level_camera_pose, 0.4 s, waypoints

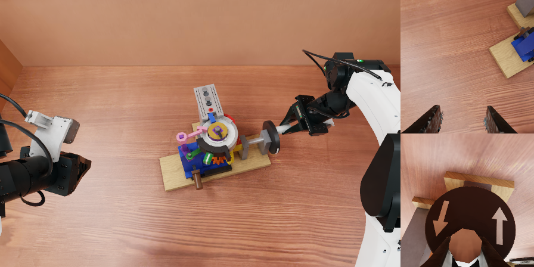R 191 636 368, -57 82 3, 22 20 -95, 21. L -277 485 217, 16 82 55, 96 0 -29, 36. Camera 754, -5 87 49, 100 6 0
R548659342443582503522520405021 L431621304516582555596500471036

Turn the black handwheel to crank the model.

R549660338443582500522515403001 L431621304516582555596501471037
